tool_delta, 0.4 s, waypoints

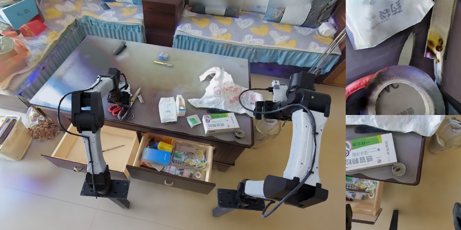R 393 588 418, 4 88 47, 100 -2 -5, 98. L -273 847 663, 4 97 25, 99 0 -16, 67. Camera 1217, 2 82 57, 100 -3 0

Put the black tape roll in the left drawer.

R500500500 L389404440497517510473
